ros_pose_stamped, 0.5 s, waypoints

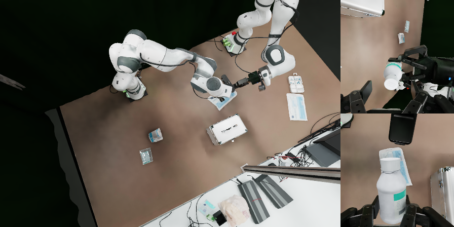R 401 -3 292, -1 40 -92, 100 3 0, 48. L 411 83 351, -15 -84 -52, 1 -53 85, 74. Camera 619 -482 1340, -22 10 -97, 44 90 0
right_pose: {position: {x: 0.4013, y: -0.0026, z: 0.2923}, orientation: {x: -0.682, y: -0.702, z: -0.143, w: 0.147}}
right_gripper: {position: 0.0475}
left_pose: {position: {x: 0.4115, y: 0.0828, z: 0.3509}, orientation: {x: 0.871, y: -0.030, z: -0.069, w: 0.486}}
left_gripper: {position: 0.0740}

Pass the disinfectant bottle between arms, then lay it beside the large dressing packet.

right_pose: {position: {x: 0.4013, y: -0.0027, z: 0.2924}, orientation: {x: -0.681, y: -0.703, z: -0.143, w: 0.147}}
right_gripper: {position: 0.0084}
left_pose: {position: {x: 0.3992, y: 0.0236, z: 0.3122}, orientation: {x: 0.871, y: -0.031, z: -0.070, w: 0.486}}
left_gripper: {position: 0.0737}
